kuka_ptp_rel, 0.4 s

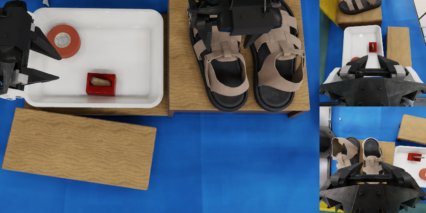R joints -28 11 6 22 89 -126, 95 -125 167, -44 -6 -90, -9 100 -2, 64. L joints 21 -38 61 -31 31 46, 47 203 152, -2 -66 -75, -100 4 -1, 34. Camera -162 12 777, 21 -2 -98, 1 -100 2

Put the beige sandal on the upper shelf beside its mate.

R: PTP_REL {A1 -0.39, A2 -0.75, A3 -5.46, A4 0.01, A5 5.94, A6 1.98}
R: GRIP(64.6)
L: GRIP(34.4)
